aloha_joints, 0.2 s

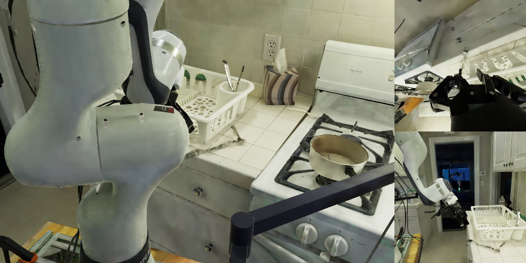R joints 29 -4 -23 -154 -82 156 124, 456 33 119, 43 -32 -84, 65 76 5, 46. Camera -368 -266 628, 81 26 -52, 30 -95 0
[0.514, -0.073, -0.401, -2.685, -1.435, 2.717, 2.169, 0.54]

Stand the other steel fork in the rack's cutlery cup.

[0.494, 0.103, -0.415, -2.603, -1.489, 2.787, 2.289, 0.53]
